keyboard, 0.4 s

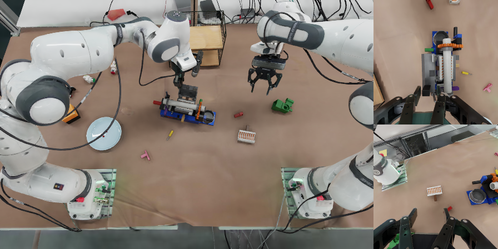R 316 840 451, -11 77 -62, -94 13 33, 60. L -48 859 513, -1 99 -12, -22 -12 -97, 35. Camera 1055, -2 94 33, 100 2 0

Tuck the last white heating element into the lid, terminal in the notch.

R> a2 f32 s29 k10 q4 j8 x1 L> x1
